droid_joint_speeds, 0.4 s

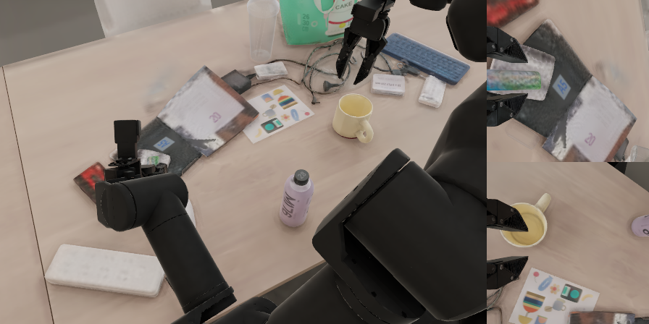R joints -38 -68 39 -120 0 29 87, 392 -238 168, -8 30 -95, 97 26 1, 37. L joints -15 28 -5 -99 -5 52 -51, 551 273 51, 56 -43 -70, -61 -79 0, 47. Camera 1 441 786, 46 -39 -80, -64 -76 0

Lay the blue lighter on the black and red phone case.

[0.00, 0.00, 0.00, 0.00, 0.00, 0.00, 0.00, 0.65, -0.02, 0.01, 0.00, -0.07, -0.01, 0.10, -0.01, 1.00]
